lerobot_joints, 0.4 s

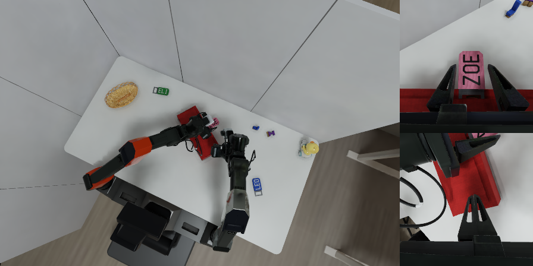R joints 17 116 -96 42 28 -1, 389 -135 109, 23 56 -79, 47 -78 -42, 0. L joints -42 145 -127 17 6 -2, 488 -79 75, 65 -47 -59, -59 -81 -1, 48. Camera 224 -130 1103, 19 8 -98, 41 -91 0
{"right_j1.pos": 17.3, "right_j2.pos": 115.6, "right_j3.pos": -96.0, "right_j4.pos": 42.4, "right_j5.pos": 28.1, "right_j6.pos": -1.3, "right_grip.pos": 0, "left_j1.pos": -41.6, "left_j2.pos": 144.8, "left_j3.pos": -126.6, "left_j4.pos": 17.0, "left_j5.pos": 6.2, "left_j6.pos": -1.6, "left_grip.pos": 52}

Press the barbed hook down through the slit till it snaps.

{"right_j1.pos": 13.4, "right_j2.pos": 99.5, "right_j3.pos": -77.3, "right_j4.pos": 29.6, "right_j5.pos": 15.4, "right_j6.pos": -1.0, "right_grip.pos": 0, "left_j1.pos": -39.9, "left_j2.pos": 132.8, "left_j3.pos": -116.3, "left_j4.pos": 19.5, "left_j5.pos": 6.2, "left_j6.pos": -1.8, "left_grip.pos": 53}
